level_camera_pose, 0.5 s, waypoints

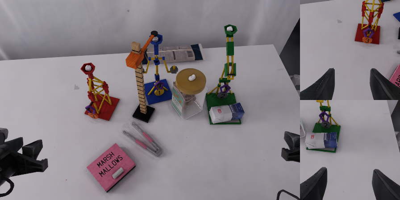R 328 502 243, -5 61 79, 100 -1 7, 54. L -302 490 228, 9 60 79, 99 3 -13, 39. Camera 707, -3 82 58, 100 4 0
R582625311495561579600499507054 L425622307509560579599503487039

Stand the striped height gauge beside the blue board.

R581626310493562578600500509054 L426624305512562578599500485039
